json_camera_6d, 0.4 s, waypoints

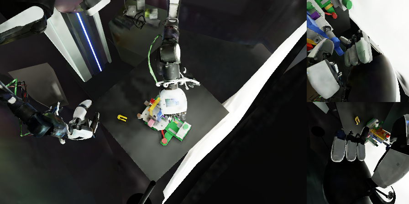R -249 31 1099, 72 -62 32, -30 -68 -67, 55, tips 35 114 71, 39 35 78, 22 74 5, 36 74 -9, 47 74 -25. L 57 25 1059, -48 37 80, 30 92 -26, 16, tips 43 -92 74, 42 -47 76, 28 -73 16, 41 -70 3, 56 -67 -11. Camera 1244, 0 -27 -96
{"right": {"position": [-0.249, 0.031, 1.099], "rotation": [-0.633, -0.383, 0.672, -0.296, -0.683, -0.668], "gripper": 0.055, "thumb": [0.035, 0.114, 0.071], "index": [0.039, 0.035, 0.078], "middle": [0.022, 0.074, 0.005], "ring": [0.036, 0.074, -0.009], "little": [0.047, 0.074, -0.025]}, "left": {"position": [0.057, 0.025, 1.059], "rotation": [0.827, -0.113, 0.550, 0.296, 0.920, -0.255], "gripper": 0.016, "thumb": [0.043, -0.092, 0.074], "index": [0.042, -0.047, 0.076], "middle": [0.028, -0.073, 0.016], "ring": [0.041, -0.070, 0.003], "little": [0.056, -0.067, -0.011]}}

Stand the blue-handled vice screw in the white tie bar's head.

{"right": {"position": [-0.249, 0.032, 1.099], "rotation": [-0.635, -0.384, 0.671, -0.296, -0.681, -0.670], "gripper": 0.060, "thumb": [0.035, 0.114, 0.071], "index": [0.039, 0.036, 0.078], "middle": [0.022, 0.074, 0.005], "ring": [0.036, 0.074, -0.009], "little": [0.047, 0.074, -0.025]}, "left": {"position": [0.059, 0.026, 1.064], "rotation": [0.819, -0.106, 0.564, 0.296, 0.920, -0.256], "gripper": 0.000, "thumb": [0.043, -0.093, 0.074], "index": [0.042, -0.047, 0.076], "middle": [0.028, -0.073, 0.016], "ring": [0.041, -0.070, 0.003], "little": [0.056, -0.067, -0.011]}}
